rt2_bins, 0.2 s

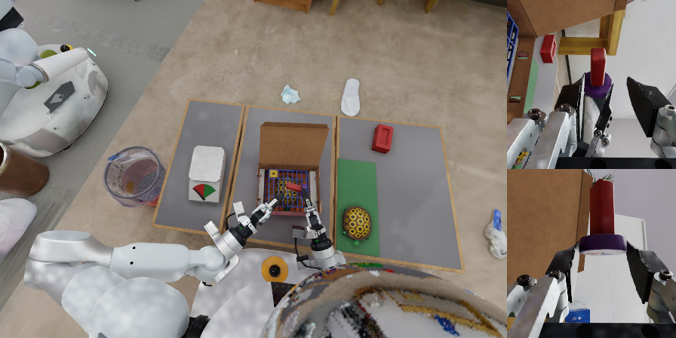R 356 -55 448, 84 41 36, -42 7 90, 38. L 326 16 453, 76 -64 0, 0 1 100, 36. Camera 129 67 1183, 36 6 -93, 14 -99 -1

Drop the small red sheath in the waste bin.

0 128 128 128 128 128 128 189 128 128 128 128 128 128 161
